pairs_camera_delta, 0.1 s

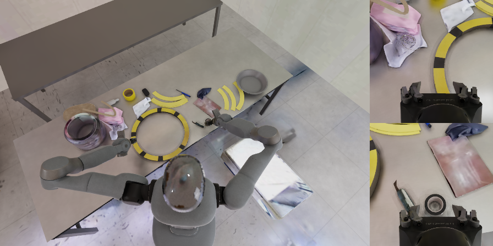R 193 -13 1570, -21 0 98, 90 -40 20, 71. L -398 126 1417, -10 -4 99, 98 -18 10, 71. Camera 1431, 0 -45 -89

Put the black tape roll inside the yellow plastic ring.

R: position x=-2 y=+2 z=+8 rotation rx=+0.0 ry=+0.0 rz=-0.1 grip=+1 | L: position x=+0 y=+0 z=+0 rotation rx=+0.0 ry=+0.0 rz=+0.0 grip=+1
